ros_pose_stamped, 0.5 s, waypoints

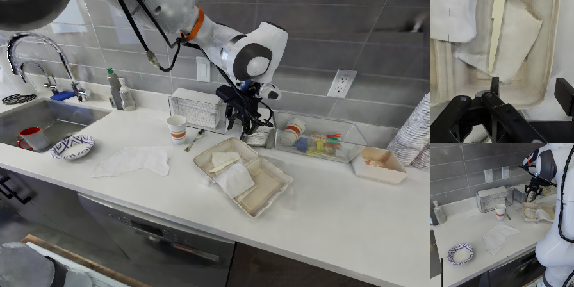R 570 -280 307, 0 19 -98, 49 86 16, 62. Camera 29 -363 682, 75 23 -62, 31 -95 3
pose: {position: {x: 0.5703, y: -0.2800, z: 0.3068}, orientation: {x: -0.252, y: -0.963, z: -0.091, w: 0.026}}
gripper: {position: 0.0623}

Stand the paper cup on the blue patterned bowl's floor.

pose: {position: {x: 0.5555, y: -0.2093, z: 0.3179}, orientation: {x: 0.037, y: -0.974, z: -0.169, w: -0.148}}
gripper: {position: 0.0878}
